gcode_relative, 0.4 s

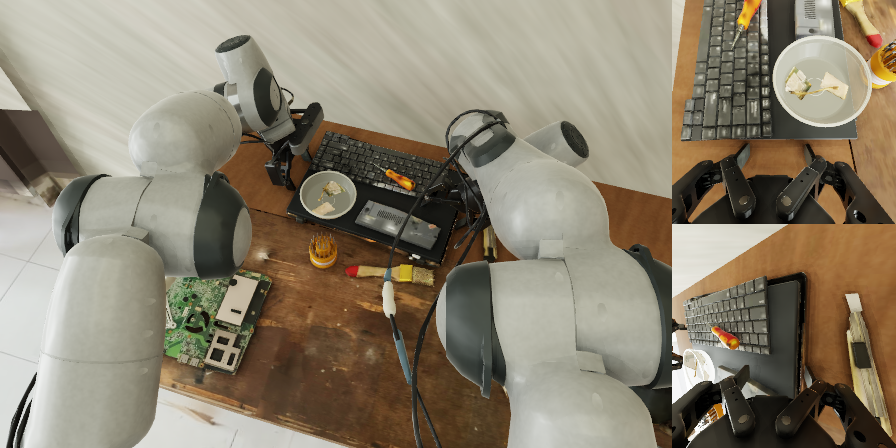R 696 -70 23, 5 47 -88, -11 -88 -47, 89. L 739 253 2, -5 -32 -95, -99 13 0, 88. Camera 71 -8 941, 51 13 -85, 26 -97 0

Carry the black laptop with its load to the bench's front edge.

T1 G91 G1 X0.6 Y0.1 Z2.1 A0.0 B0.2 C0.0 S88.7
T2 G91 G1 X0.3 Y-1.8 Z1.8 A0.0 B0.0 C0.0 S88.2
